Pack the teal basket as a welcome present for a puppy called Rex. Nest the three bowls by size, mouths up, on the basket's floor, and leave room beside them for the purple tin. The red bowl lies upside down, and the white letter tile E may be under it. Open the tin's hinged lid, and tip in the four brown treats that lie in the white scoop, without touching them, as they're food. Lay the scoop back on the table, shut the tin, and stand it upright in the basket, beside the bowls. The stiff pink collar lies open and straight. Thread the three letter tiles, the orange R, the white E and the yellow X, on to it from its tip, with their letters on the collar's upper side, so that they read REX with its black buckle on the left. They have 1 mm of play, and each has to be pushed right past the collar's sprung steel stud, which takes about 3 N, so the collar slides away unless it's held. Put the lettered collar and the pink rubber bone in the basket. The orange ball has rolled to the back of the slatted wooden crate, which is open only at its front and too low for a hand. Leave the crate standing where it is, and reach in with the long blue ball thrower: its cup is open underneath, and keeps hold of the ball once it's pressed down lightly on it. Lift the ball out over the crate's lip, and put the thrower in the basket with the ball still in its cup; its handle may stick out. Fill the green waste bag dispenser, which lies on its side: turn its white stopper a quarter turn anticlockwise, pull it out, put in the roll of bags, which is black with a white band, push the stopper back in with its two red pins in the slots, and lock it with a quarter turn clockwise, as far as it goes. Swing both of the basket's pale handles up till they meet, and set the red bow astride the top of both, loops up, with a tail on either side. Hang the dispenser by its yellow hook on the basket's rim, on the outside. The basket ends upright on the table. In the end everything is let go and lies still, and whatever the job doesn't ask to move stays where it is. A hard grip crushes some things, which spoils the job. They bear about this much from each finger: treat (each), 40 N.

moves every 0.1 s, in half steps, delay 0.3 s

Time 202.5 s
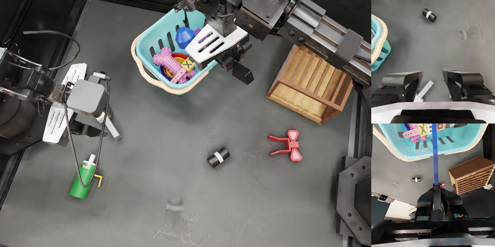C573 R519630323520597485573496568018 L456638294549587488524500597043

R495542505499498506490
R497528505
R497516505
R498510502
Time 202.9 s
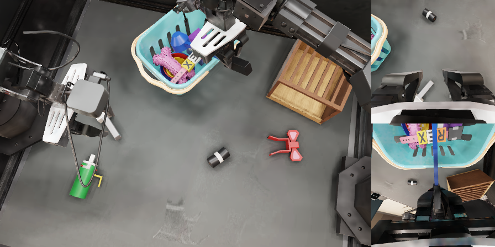C573 R519639327519597484569499572018 L456638294549587488524500597043

R498510502
R498504502
R498498502
R499496504
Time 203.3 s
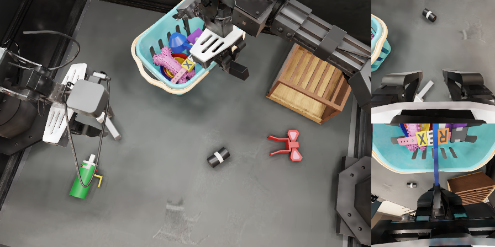C573 R519643327518597484569499573018 L456638294549587488524500597043

R498494502
R498494502
R499494504
R498494502
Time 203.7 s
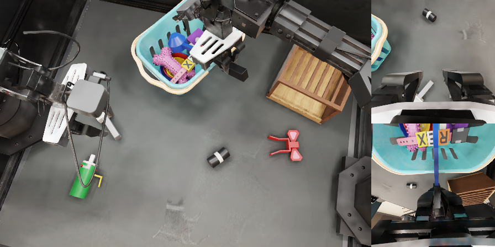C573 R519644327518597484569499573018 L456638294549587488524500597043

R498494502
R498494500
R500494502
R500496500
R500494502
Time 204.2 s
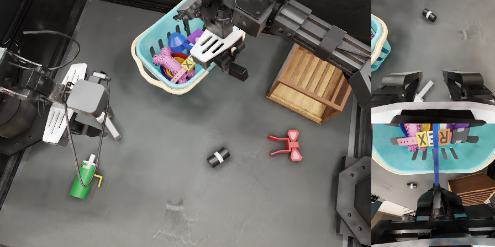C573 R519644327517597483569500573018 L456638294549587488524500597043

R500494500
R500494500
R498494500502500502519
R500498502500500500519
R500498500500500500515
hold
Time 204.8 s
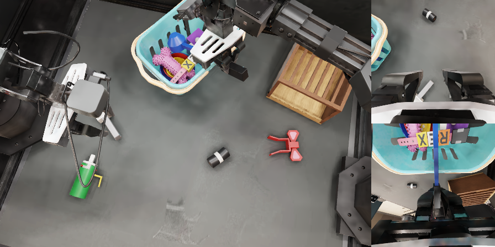C573 R519643327517597483569501573020 L456638294549587488524500597043

hold
hold
hold
R492480508
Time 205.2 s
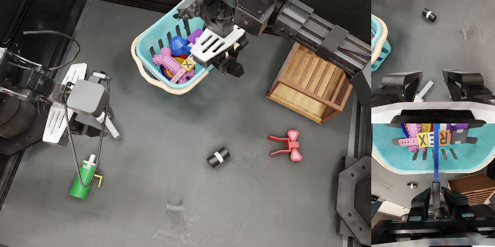C573 R519643327516597484569501573035 L456638294549587488524500597043

R485462514
R480456521497496505500
R479462523494492512500
R483476526488478529500
R488492527481466543500
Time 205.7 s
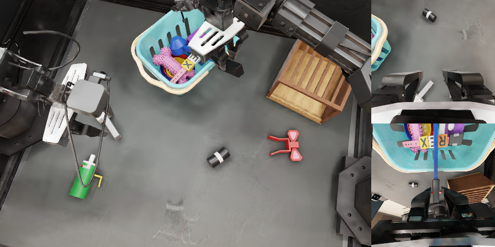C573 R517636329515598484568502573035 L456638294549587488524500597043

R490500527483460559500
R497498523485460569500
R500490520494468575500
R500486520501476578500
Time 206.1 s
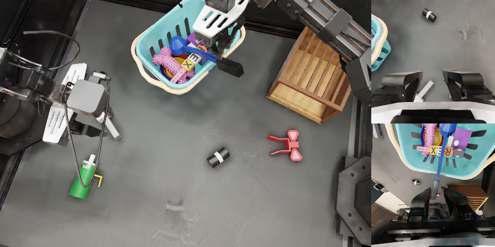C573 R514634333496597475549523584035 L456638294549587488524500597043

R532486542529496573464
R561490560549514571464
R575496571555524563479
R574510565549526555500
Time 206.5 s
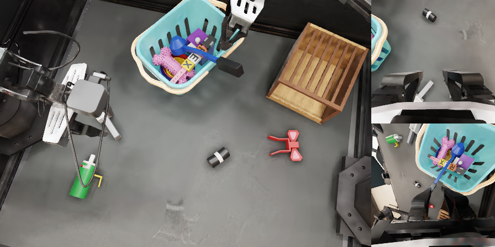C573 R517632338458587475517535592021 L456638294549587488524500597043

R559528552539524545500
R548538542531520536500
R535550529519516529500
R528558524511514522500
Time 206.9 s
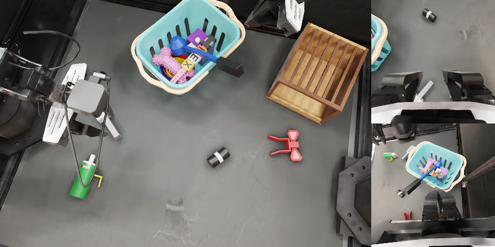C573 R530631350428569509519508598000 L456638294549587488524500597043

R515586513501510512500
R508616506495506505500
R502614500490504502500
R501598496490504502500
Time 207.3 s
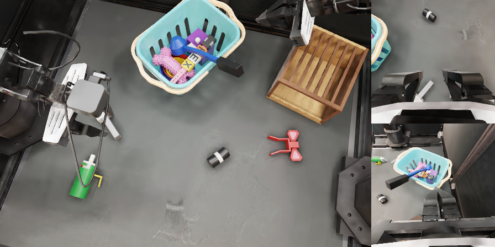C573 R535638355420556522524496597000 L456638294549587488524500597043

R502564498490504502500
R502540498490504500500
R503530495492502500500
R503526495492502500500
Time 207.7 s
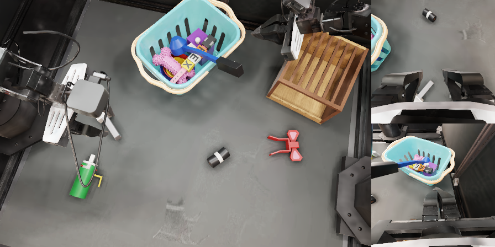C573 R535651355420555523525497597000 L456638294549587488524500597043

R503524495492502500500
R503526495492502500500
R503520497494502499500
R502512498
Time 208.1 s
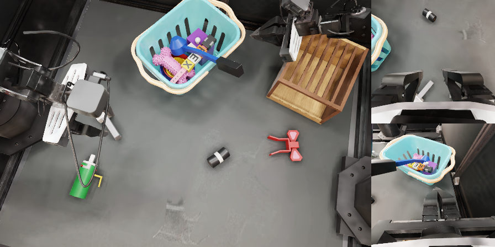C573 R535652355420556522525497597000 L456638294549587488524500597043

R500504498
hold
hold
hold
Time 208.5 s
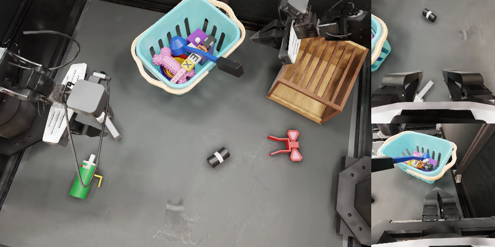C573 R536655355420556522526500597000 L456638294549587488524500597043

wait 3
R487500499
R475500499
R465500498
R456496497
R467478501
R481462506
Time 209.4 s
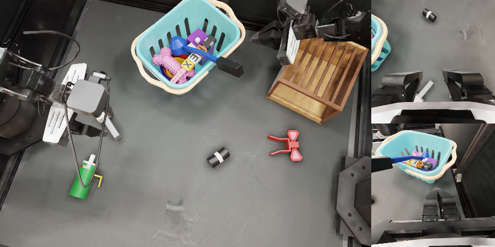C573 R534656354421557522528501596000 L456638294549587488524500597043

R488448509506496501500
R489438507507496503500
R478430503509496502500
R466430502509496502500
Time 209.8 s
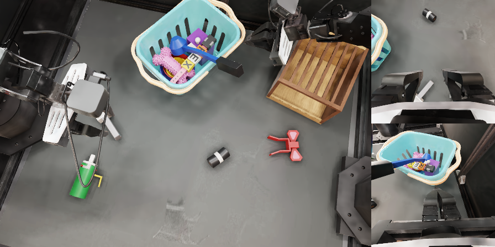C573 R531654354421558521528503596000 L456638294549587488524500597043

R451424493509496502500
R444420480509494502500
R441424472511494502500
R438432469511496502500
